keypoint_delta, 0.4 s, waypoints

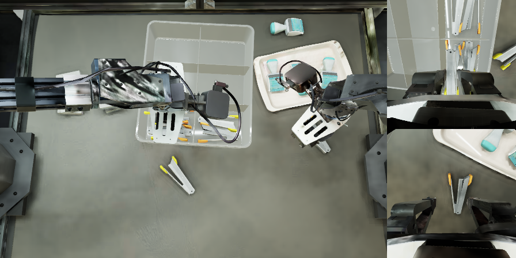R 251 791 207, 1 100 0, 80 0 60, 51. L -62 754 247, 2 98 18, -7 18 -98, 17. Camera 850, -1 97 26, 100 1 0

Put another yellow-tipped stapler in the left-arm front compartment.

R516520500496499497503499502 L501523502502496517500503483
